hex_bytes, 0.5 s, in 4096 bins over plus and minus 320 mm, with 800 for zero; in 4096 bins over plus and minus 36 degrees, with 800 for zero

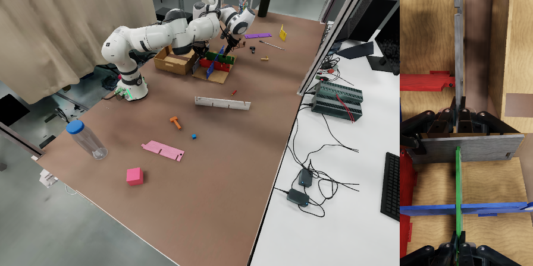R 172 785 1299, -37 92 16, 40 0 92, 7. L -12 792 1296, 0 100 0, -93 0 38, 7. Camera 858, -2 81 59, 100 2 0

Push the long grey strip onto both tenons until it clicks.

8008008007FD808805FF38027EA8047FC7FC7FBFFF
